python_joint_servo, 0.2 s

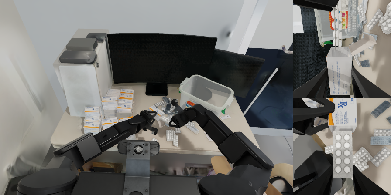R joints -46 37 50 -82 -72 16 65, 501 -148 169, 19 55 -81, 72 -64 -26, 33. L joints 43 -17 -62 79 -44 -13 -5, 551 -50 167, 68 -69 -25, -18 18 -97, 39. Camera -124 -22 945, 73 2 -69, 4 -100 1
right.servo_j([-0.797, 0.646, 0.865, -1.426, -1.251, 0.279, 1.136])
right.gripper.move(0.033)
left.servo_j([0.742, -0.305, -1.084, 1.372, -0.772, -0.234, -0.083])
left.gripper.move(0.039)

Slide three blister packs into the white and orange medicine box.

right.servo_j([-0.807, 0.634, 0.870, -1.410, -1.250, 0.283, 1.140])
right.gripper.move(0.028)
left.gripper.move(0.037)
